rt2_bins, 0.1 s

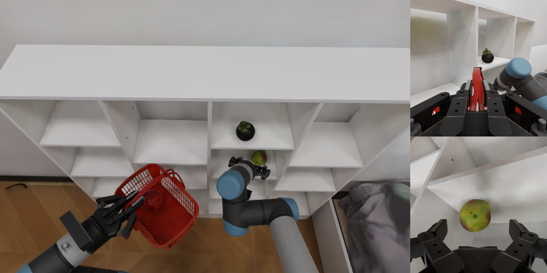R 606 -172 72, 60 -39 -70, 43 89 -12, 85. L 378 190 302, 71 -70 -6, -70 -71 0, 15. Camera 142 3 971, 55 1 -84, 1 -100 0

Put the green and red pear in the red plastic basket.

0 136 123 122 132 132 131 0 128 128 128 128 128 128 255
